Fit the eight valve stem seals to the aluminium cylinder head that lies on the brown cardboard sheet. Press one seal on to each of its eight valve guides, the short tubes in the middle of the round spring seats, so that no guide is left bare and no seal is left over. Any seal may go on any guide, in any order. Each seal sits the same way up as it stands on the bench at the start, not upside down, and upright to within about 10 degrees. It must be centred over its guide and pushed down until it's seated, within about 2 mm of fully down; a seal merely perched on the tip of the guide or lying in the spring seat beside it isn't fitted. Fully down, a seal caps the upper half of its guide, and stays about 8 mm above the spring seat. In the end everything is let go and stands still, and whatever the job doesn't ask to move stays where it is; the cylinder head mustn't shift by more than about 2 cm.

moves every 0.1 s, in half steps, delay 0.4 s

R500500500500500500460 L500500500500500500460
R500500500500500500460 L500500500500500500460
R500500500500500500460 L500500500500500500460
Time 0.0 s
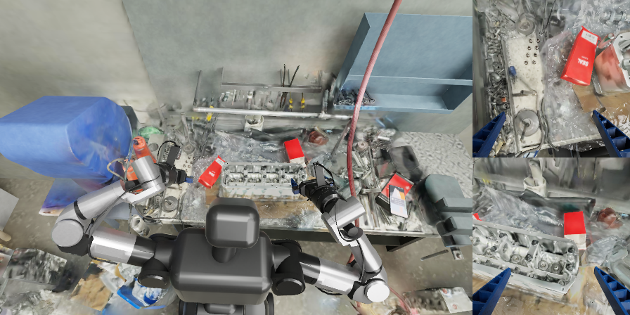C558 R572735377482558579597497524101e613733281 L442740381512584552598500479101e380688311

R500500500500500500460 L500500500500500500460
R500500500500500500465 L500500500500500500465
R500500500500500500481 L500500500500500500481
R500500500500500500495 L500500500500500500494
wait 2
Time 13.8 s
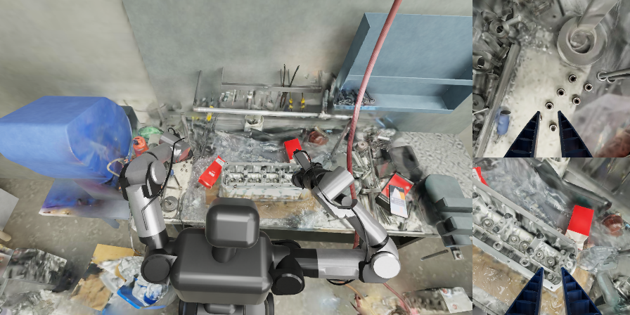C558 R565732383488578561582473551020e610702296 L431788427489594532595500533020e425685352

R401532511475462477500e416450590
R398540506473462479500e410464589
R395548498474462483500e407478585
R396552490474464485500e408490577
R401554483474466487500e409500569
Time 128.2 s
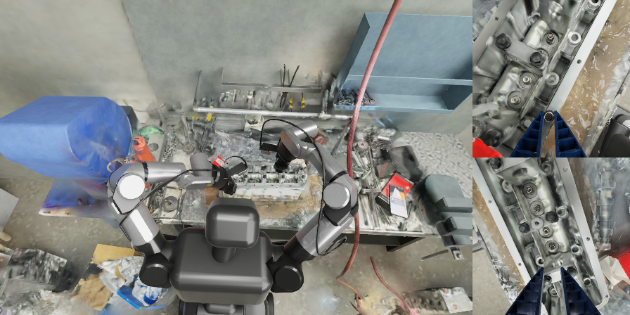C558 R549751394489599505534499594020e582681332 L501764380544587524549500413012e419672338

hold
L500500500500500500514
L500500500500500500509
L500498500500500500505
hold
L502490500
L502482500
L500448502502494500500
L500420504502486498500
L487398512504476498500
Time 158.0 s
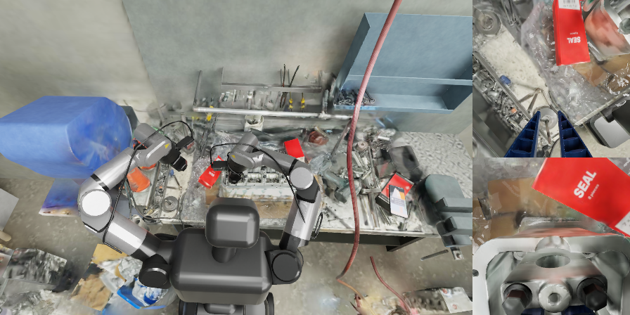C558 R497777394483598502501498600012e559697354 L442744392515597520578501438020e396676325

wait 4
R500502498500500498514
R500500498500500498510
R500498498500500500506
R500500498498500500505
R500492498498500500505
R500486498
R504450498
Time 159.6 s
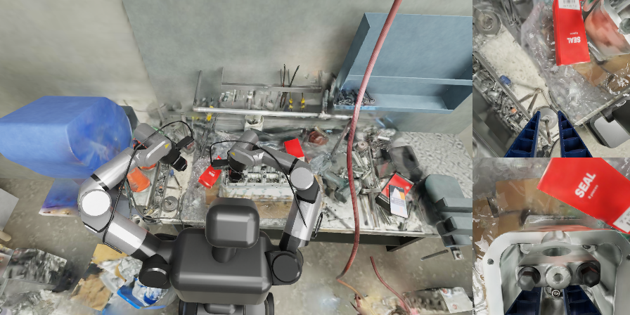C558 R498771393484599501500499600020e559694353 L442744392515597520578501438020e396676325

R537454504
R508484503
hold
hold
hold
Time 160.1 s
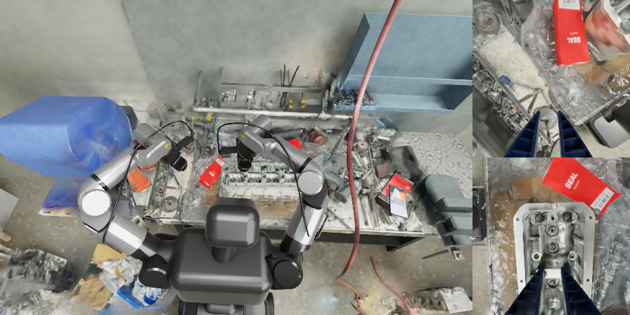C558 R508748394483599502500498600020e562685346 L442744392515597520578501438020e396676325

hold
hold
hold
hold
hold
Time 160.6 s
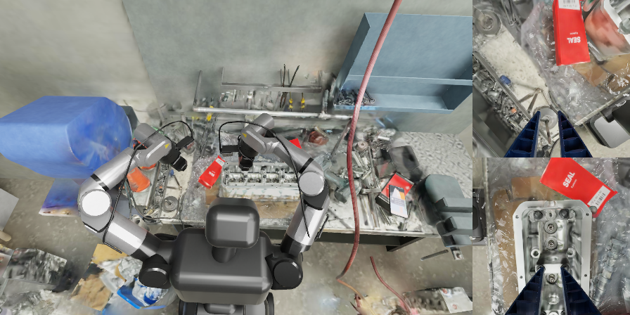C558 R508747394483599502501498600020e563684346 L442744392515597520578501438020e396676325

hold
hold
hold
hold
hold
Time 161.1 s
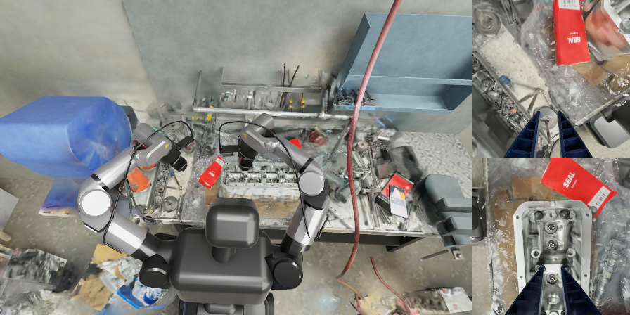C558 R508747394483599502501498600020e563684346 L442744392515597520578501438020e396676325

done
